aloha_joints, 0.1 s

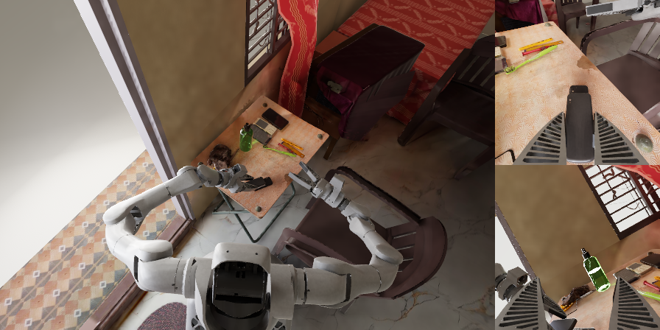R joints -26 -63 -67 -68 100 22 65, 551 -209 158, 57 82 10, 74 -46 -48, 118. L joints 12 52 59 -113 -48 44 -15, 517 -20 52, 32 -63 -71, -89 -45 0, 43. Camera -123 -3 1322, 50 1 -86, 7 -100 3
[0.204, 0.902, 1.021, -1.968, -0.835, 0.775, -0.257, 0.36, -0.446, -1.100, -1.169, -1.190, 1.749, 0.386, 1.142, 0.99]

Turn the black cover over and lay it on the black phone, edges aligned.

[0.192, 0.863, 1.027, -1.942, -0.826, 0.789, -0.253, 0.33, -0.447, -1.100, -1.167, -1.189, 1.747, 0.384, 1.142, 1.00]
